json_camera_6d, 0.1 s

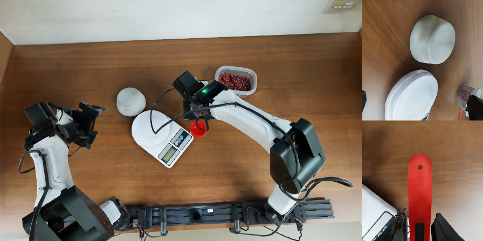R 55 -28 833, -1 9 100, 100 -3 2, 18. L -277 2 785, 31 -27 91, 34 -86 -37, 94. Camera 864, 0 -39 -92
{"right": {"position": [0.055, -0.028, 0.833], "rotation": [-0.030, -0.995, 0.092, 0.999, -0.028, 0.017], "gripper": 0.018}, "left": {"position": [-0.277, 0.002, 0.785], "rotation": [-0.886, -0.428, 0.181, 0.342, -0.864, -0.370], "gripper": 0.094}}

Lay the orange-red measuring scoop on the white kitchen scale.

{"right": {"position": [0.014, -0.036, 0.824], "rotation": [-0.032, -0.998, 0.048, 0.999, -0.031, 0.028], "gripper": 0.004}, "left": {"position": [-0.277, 0.002, 0.785], "rotation": [-0.886, -0.428, 0.181, 0.342, -0.864, -0.369], "gripper": 0.095}}
